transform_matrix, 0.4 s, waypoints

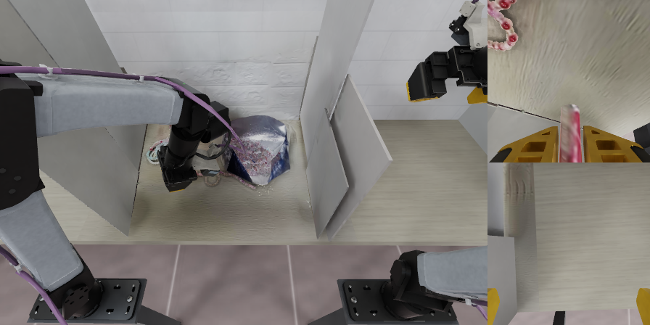R 273 -361 292, 43 -2 -90, -4 -100 0, 93. L 239 167 73, 2 37 -93, -91 -39 -17, 13. Camera -81 -9 549, 62 1 -78, 0 -100 -1
right matrix: 0.903 -0.038 0.428 0.273 -0.034 -0.999 -0.016 -0.361 0.428 0.000 -0.904 0.292; gripper: 0.093
left matrix: 0.425 -0.905 0.016 0.239 -0.845 -0.390 0.366 0.167 -0.325 -0.169 -0.930 0.073; gripper: 0.013

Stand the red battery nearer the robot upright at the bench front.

left matrix: 0.352 -0.927 -0.130 0.217 -0.827 -0.373 0.422 0.173 -0.439 -0.041 -0.897 0.051; gripper: 0.000
